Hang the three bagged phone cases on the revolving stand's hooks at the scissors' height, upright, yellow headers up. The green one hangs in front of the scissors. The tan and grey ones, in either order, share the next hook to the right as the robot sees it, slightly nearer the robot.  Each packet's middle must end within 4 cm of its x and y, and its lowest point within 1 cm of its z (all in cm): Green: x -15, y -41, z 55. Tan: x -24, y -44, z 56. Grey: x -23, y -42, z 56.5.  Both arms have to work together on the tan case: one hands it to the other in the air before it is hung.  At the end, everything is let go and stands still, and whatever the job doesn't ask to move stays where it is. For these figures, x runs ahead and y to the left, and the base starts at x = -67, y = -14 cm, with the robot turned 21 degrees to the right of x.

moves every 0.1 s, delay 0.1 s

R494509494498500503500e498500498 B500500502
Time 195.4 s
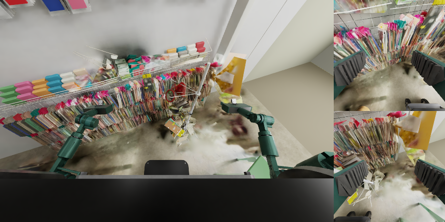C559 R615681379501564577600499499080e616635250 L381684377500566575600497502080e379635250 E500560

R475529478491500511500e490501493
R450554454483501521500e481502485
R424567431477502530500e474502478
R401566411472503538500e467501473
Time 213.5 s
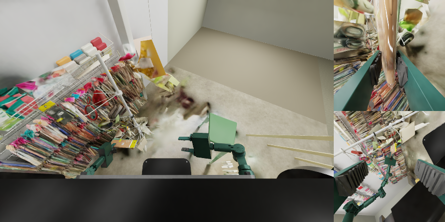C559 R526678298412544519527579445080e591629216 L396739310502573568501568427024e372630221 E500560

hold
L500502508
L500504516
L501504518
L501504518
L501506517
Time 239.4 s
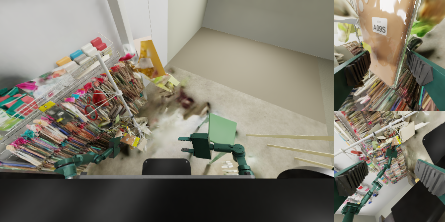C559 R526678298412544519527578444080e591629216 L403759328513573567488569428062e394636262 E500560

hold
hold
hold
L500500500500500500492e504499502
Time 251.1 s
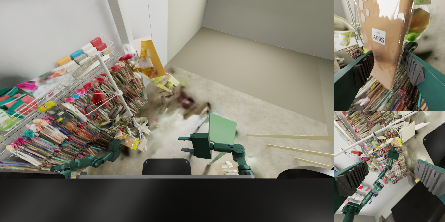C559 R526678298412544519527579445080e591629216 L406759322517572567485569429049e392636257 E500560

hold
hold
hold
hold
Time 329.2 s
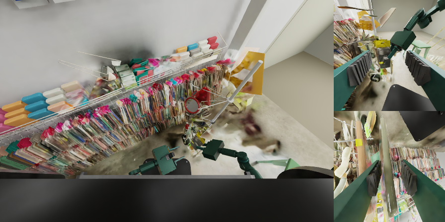C559 R560728306438570537433478429032e604635220 L523691287588527539541500409059e408633222 E500560

R520480481
R526476476500500499508
R528475473500500500508
R530473472500499500519
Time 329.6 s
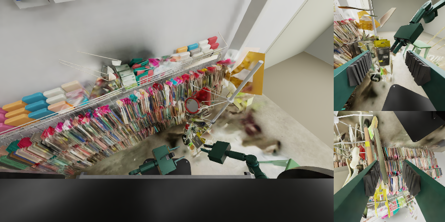C559 R568719299438569537433479428039e609632211 L523691287588527539541500409059e408633222 E500560

R532471470500500500516
R518484483500500500508
R505497493
hold
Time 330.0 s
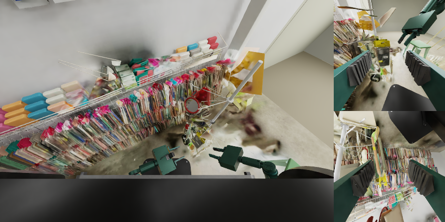C559 R578710290438569537434479428056e616626201 L523691287588527539541500409059e408633222 E500560

hold
hold
hold
hold
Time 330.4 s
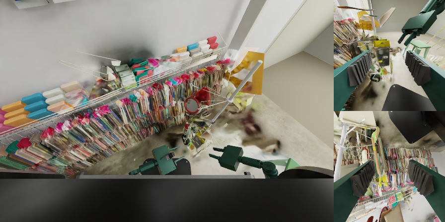C559 R578710290438569537434479428056e616626201 L523691287588527539541500409059e408633222 E500560

hold
hold
hold
hold
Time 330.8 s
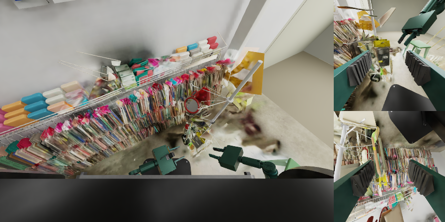C559 R578710290438569537434479428056e616626201 L523691287588527539541500409059e408633222 E500560

hold
hold
hold
hold
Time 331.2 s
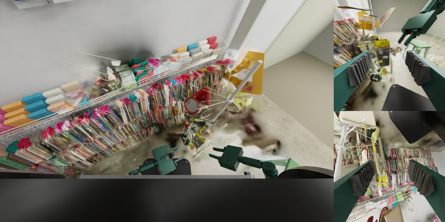C559 R578710290438569537434479428056e616626201 L523691287588527539541500409059e408633222 E500560

done
